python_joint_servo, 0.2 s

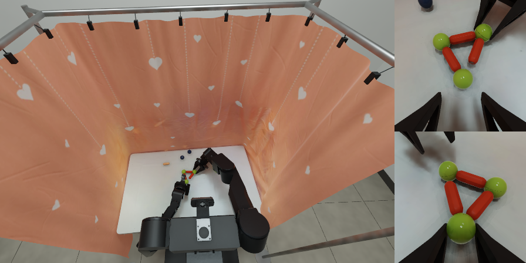R joints -66 -4 99 -19 25 61 -75, 479 28 25, -46 66 -59, 80 60 4, 33. L joints 0 -16 -32 116 7 20 -64, 366 109 55, 68 -17 -72, -26 -96 -2, 51. Camera -117 26 1252, 63 -2 -78, -3 -100 -1
right.servo_j([-1.155, -0.073, 1.730, -0.331, 0.437, 1.058, -1.309])
right.gripper.move(0.033)
left.servo_j([0.000, -0.284, -0.558, 2.019, 0.120, 0.351, -1.113])
left.gripper.move(0.051)

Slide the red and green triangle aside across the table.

right.gripper.move(0.023)
left.servo_j([0.000, -0.276, -0.557, 2.007, 0.128, 0.352, -1.094])
left.gripper.move(0.052)
